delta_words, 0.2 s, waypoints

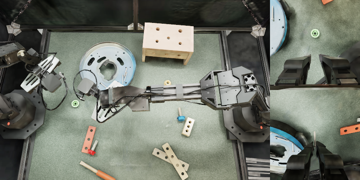R -108 787 203, -23 96 15, -48 2 -87, 3. L -309 770 278, 21 96 -17, -63 0 -78, 15. Camera 887, 0 95 32, 100 0 0

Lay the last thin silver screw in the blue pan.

R right 4 away 21 ccw 10 close 3 L right 0 open 1
